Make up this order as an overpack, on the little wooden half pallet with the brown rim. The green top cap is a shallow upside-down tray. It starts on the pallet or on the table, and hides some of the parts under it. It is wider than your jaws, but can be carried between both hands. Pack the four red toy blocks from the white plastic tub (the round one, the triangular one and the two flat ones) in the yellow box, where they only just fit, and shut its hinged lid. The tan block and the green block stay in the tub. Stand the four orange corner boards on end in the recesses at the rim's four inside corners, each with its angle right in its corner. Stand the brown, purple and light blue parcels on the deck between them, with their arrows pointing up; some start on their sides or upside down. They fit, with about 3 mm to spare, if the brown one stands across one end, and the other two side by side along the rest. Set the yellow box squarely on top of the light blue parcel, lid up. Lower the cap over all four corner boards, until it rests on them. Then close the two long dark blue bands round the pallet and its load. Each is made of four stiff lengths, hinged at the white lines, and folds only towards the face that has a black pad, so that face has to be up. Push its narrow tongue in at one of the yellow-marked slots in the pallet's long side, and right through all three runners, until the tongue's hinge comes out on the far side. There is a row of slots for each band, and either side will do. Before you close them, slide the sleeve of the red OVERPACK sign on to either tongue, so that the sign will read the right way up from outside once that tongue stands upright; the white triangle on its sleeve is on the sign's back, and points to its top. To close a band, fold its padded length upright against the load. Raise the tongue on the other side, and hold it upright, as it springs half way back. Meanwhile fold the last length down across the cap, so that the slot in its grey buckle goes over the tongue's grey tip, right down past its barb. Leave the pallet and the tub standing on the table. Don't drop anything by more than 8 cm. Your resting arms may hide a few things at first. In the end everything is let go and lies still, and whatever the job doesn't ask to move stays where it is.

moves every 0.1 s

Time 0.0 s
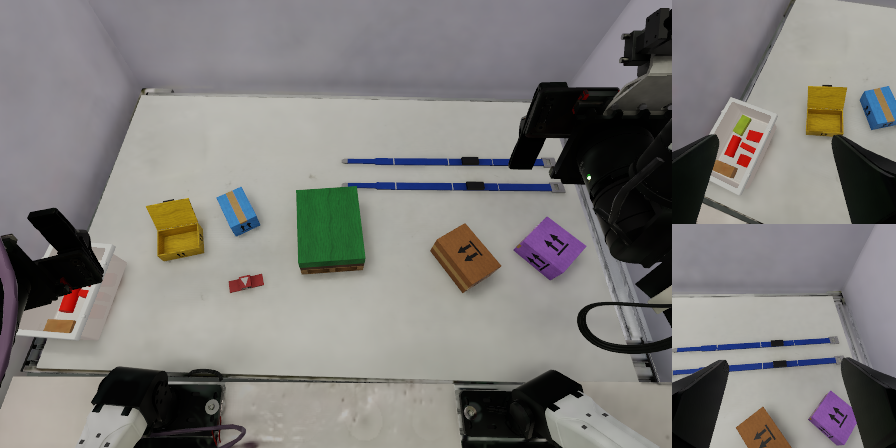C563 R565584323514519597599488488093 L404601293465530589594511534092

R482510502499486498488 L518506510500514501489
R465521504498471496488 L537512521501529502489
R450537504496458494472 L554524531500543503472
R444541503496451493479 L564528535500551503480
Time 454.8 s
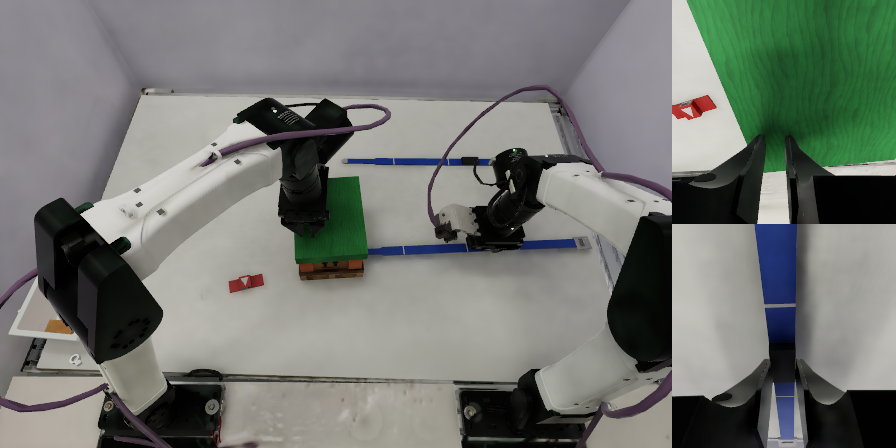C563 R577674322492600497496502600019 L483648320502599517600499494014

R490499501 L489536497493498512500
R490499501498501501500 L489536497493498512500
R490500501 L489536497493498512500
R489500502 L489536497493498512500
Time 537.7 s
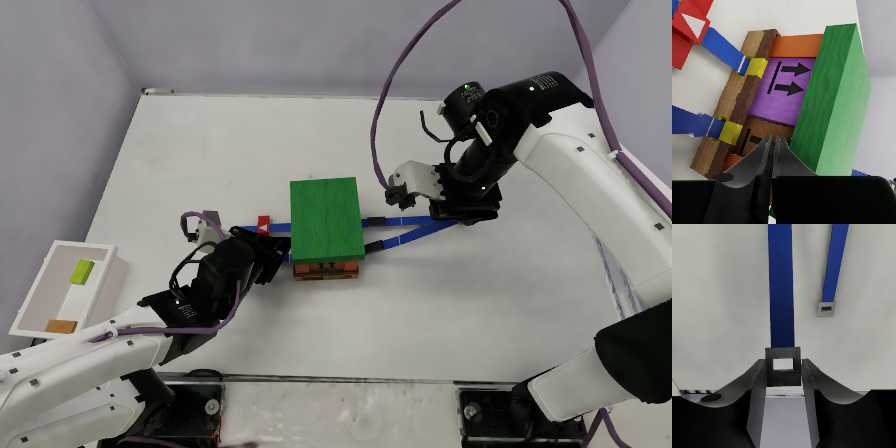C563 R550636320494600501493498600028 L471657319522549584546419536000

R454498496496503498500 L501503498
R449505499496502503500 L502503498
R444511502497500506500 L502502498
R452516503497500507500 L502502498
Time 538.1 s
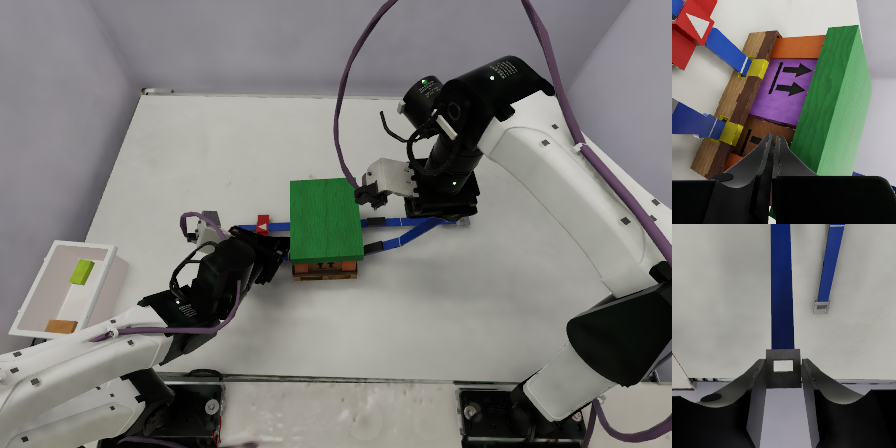C563 R542632319500600501492499600028 L471657319522550584546419536000

R461518503497501508500 L501501498
R473517504497502508520 L502501498
R478514504497502508520 L501502498
R480513505498502506517 L502501498
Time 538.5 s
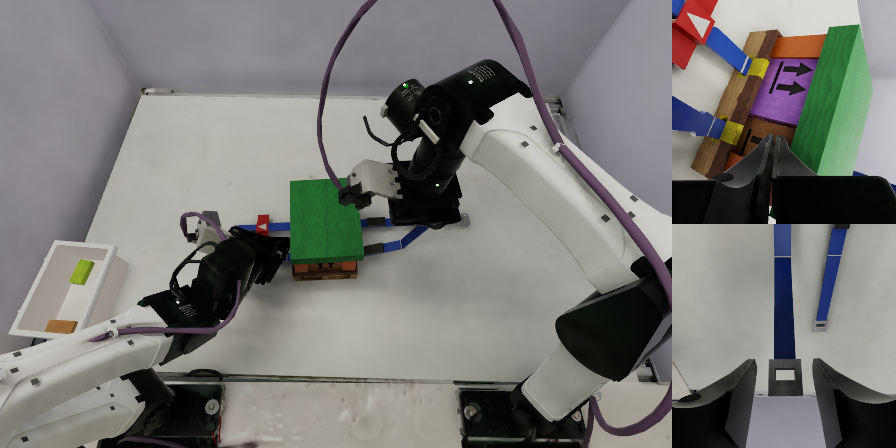C563 R536634319495600500492500600046 L471658319522550584546419536000

R487512505499502503500 L501501498
R491510506 L501501499
R496505504
R500502502
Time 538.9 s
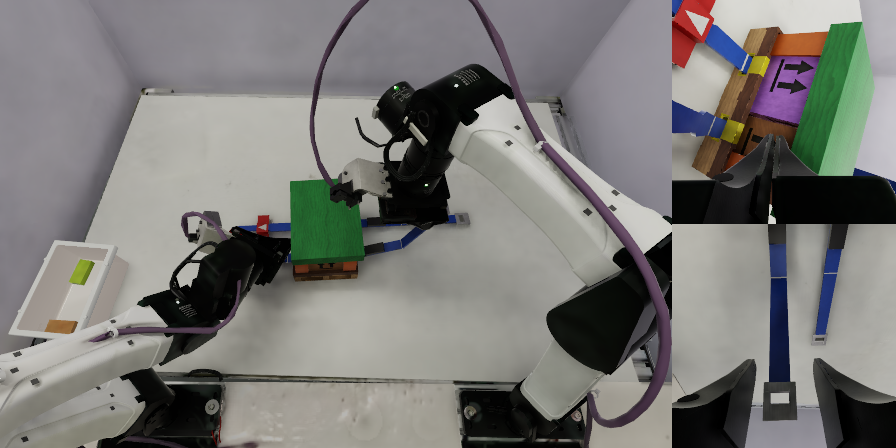C563 R533636320492600499493500600047 L471658318523550583546419536000

R502500500
R503500499
R496502500498498506500
R488503501498496514500
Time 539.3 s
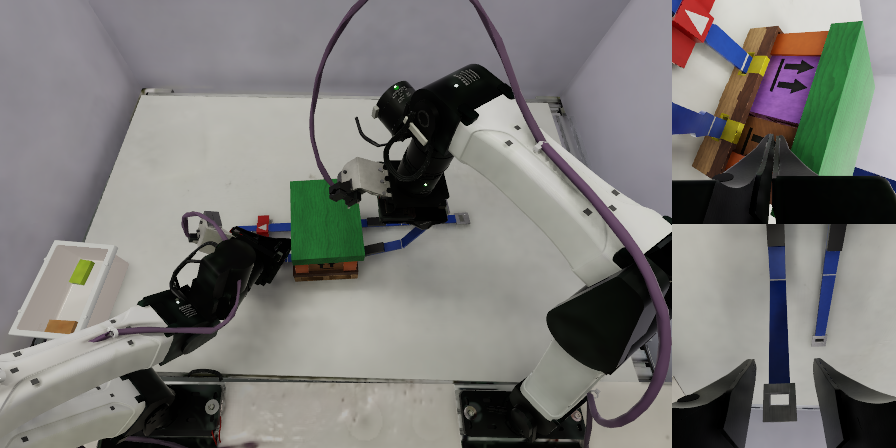C563 R532637321490600499494500600047 L472658318523550583546419536000

R485500501498494526500
R486494502499493536500
R491484503501493543500
R491474503504493547500
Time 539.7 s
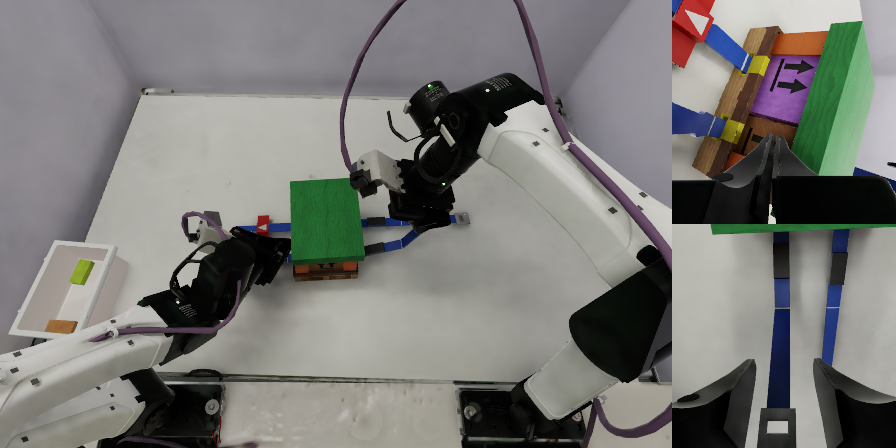C563 R531639321463593494494504600047 L472658318523550583546419536000

R490473501505493548500
R490475499504492548500
R492478499504493547500
R494478500504494547500
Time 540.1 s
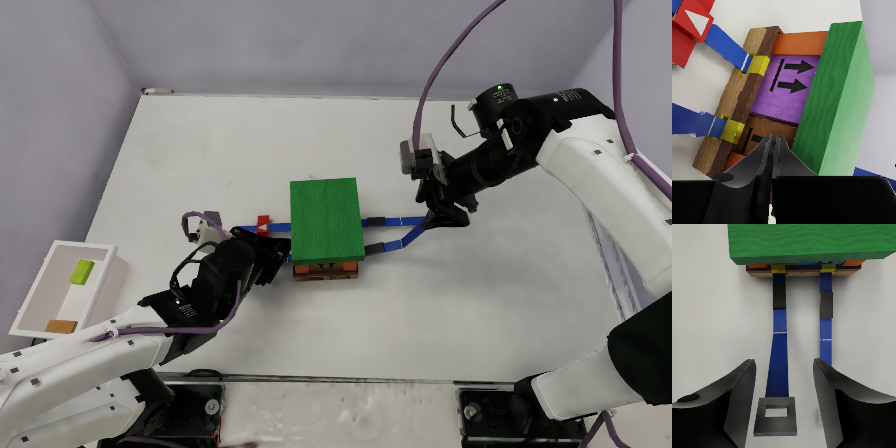C563 R533637321430571495494501600047 L472658318523550583547419536000

R499485498501497537500
R504491496497499527500
R501492496498498517500
R498495495499498511500
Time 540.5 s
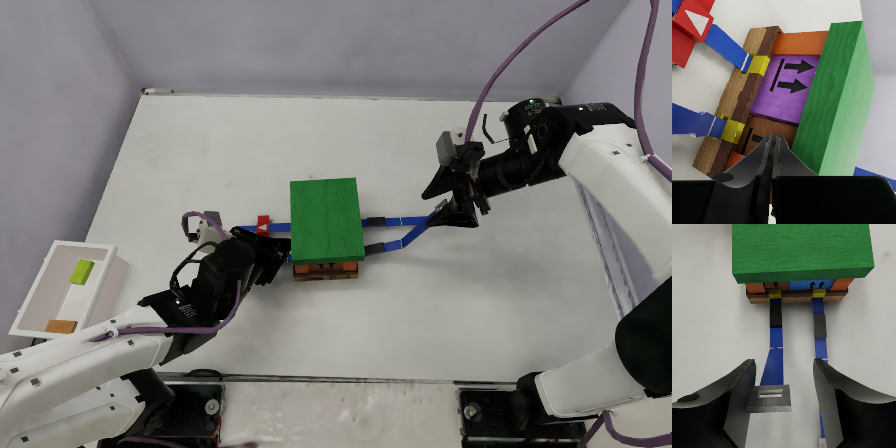C563 R535636322416554496495500600047 L472658318523550583547419536000

R496497493498498507500
R497496493499498506500
R498496494499498505500
R498496494499498504500
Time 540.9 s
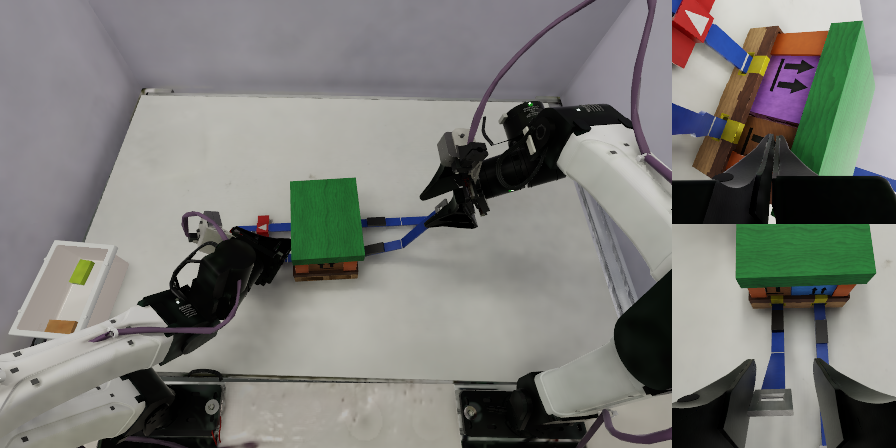C563 R534636322414551494493500600047 L472658318523550583547419536000

R499497495499499503500
R500499496
R501500498
hold
